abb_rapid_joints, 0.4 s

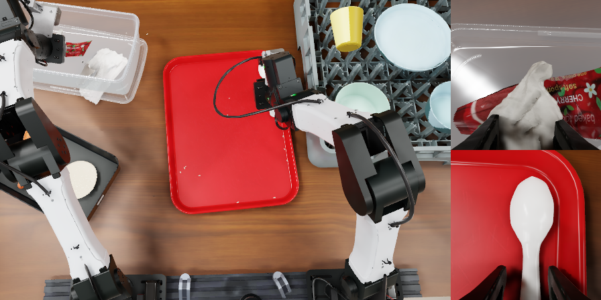R joints 20 121 70 -1 7 9, 480 -98 19, 60 9 -80, 13 -99 -1, 32. L joints 21 148 128 -39 10 27, 590 438 47, 53 1 -85, -14 -99 -10, 38. Camera 43 32 891, 30 -2 -95, -3 -100 1
T_ROB_R: MoveAbsJ [19.9,121.2,70.1,-1.3,7.3,9.0], vmax, fine, tool0;
T_ROB_R: g_MoveTo 31.8;
T_ROB_L: MoveAbsJ [20.8,148.1,127.9,-38.8,10.3,27.2], vmax, fine, tool0;
T_ROB_L: g_MoveTo 38.3;

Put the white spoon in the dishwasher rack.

T_ROB_R: MoveAbsJ [19.4,122.5,70.5,-2.0,7.1,8.7], vmax, fine, tool0;
T_ROB_R: g_MoveTo 31.5;
T_ROB_L: MoveAbsJ [20.6,148.5,128.4,-39.2,9.7,27.3], vmax, fine, tool0;
T_ROB_L: g_MoveTo 34.9;
